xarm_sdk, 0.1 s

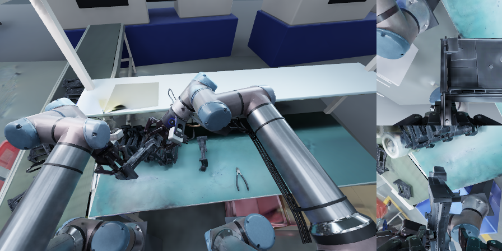R 268 117 435, -28 66 -70, -49 -72 -49, 50. L 186 212 384, -47 -58 -67, 86 -48 -19, 15. Camera -49 -9 926, 64 -3 -77, -5 -100 0
right.set_servo_cartesian([268.3, 117.4, 434.5, -145.1, 31.8, -13.8])
right.set_gripper_position(484)
left.set_servo_cartesian([185.9, 212.1, 384.4, -164.2, 45.9, 72.5])
left.set_gripper_position(148)

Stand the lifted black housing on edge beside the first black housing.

right.set_servo_cartesian([265.3, 123.2, 428.1, -145.2, 31.9, -14.1])
right.set_gripper_position(491)
left.set_servo_cartesian([186.0, 211.9, 384.2, -164.1, 45.9, 72.6])
left.set_gripper_position(0)
